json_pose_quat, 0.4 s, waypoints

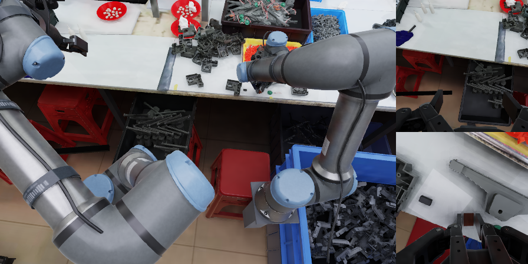R 550 -338 15, 0 0 -100, 30 -95 0, 23. L 375 364 440, 49 1 -87, -1 -100 -1, 88. Camera -187 -14 943, 48 0 -88, -3 -100 -1
{"right": {"position": [0.550, -0.338, 0.015], "rotation": [0.001, -0.988, -0.153, 0.001], "gripper": 0.023}, "left": {"position": [0.375, 0.364, 0.440], "rotation": [0.005, -0.968, 0.006, -0.253], "gripper": 0.088}}

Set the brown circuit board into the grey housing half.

{"right": {"position": [0.549, -0.338, 0.012], "rotation": [0.001, -0.988, -0.153, 0.002]}}
